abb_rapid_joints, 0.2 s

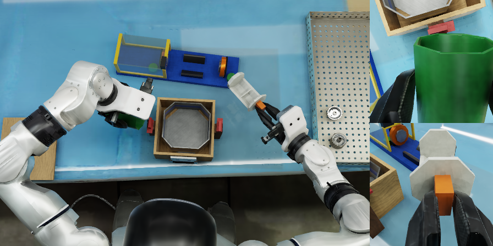R joints -70 -83 110 0 87 -34 20, 336 -163 116, 69 65 -33, 69 -73 -1, 12. L joints -98 70 -81 -3 -32 26 -78, 281 120 163, -6 -28 -96, -97 23 -1, 52. Camera 81 -17 955, 24 2 -97, 10 -99 0
T_ROB_R: MoveAbsJ [-70.1,-82.7,110.1,-0.1,87.3,-34.3,19.5], vmax, fine, tool0;
T_ROB_R: g_MoveTo 12.0;
T_ROB_L: MoveAbsJ [-97.5,70.3,-80.7,-2.6,-32.2,25.8,-78.3], vmax, fine, tool0;
T_ROB_L: g_MoveTo 52.0;

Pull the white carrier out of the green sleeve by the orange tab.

T_ROB_R: MoveAbsJ [-63.3,-78.7,110.6,3.8,87.5,-43.4,13.0], vmax, fine, tool0;
T_ROB_R: g_MoveTo 0.0;
T_ROB_L: MoveAbsJ [-97.2,72.3,-80.9,-3.3,-31.6,24.1,-79.3], vmax, fine, tool0;
T_ROB_L: g_MoveTo 40.9;
